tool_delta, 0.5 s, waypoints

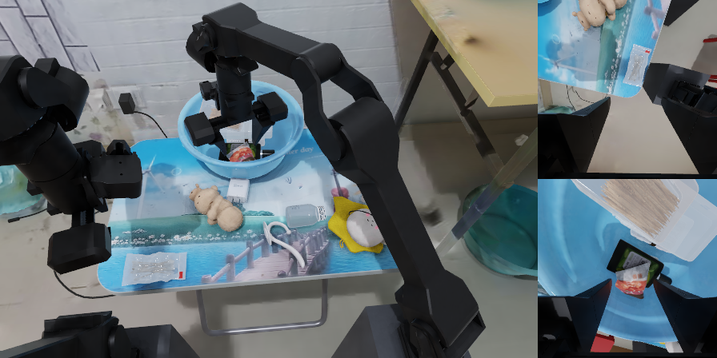R -64 500 473, -2 100 -3, 90 3 44, 61. L -245 430 245, 1 100 -1, 32 -1 -95, 73. Camera 578, -1 79 61, 100 1 0

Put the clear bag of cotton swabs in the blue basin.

R490509453502507505469 L500500500500500500501
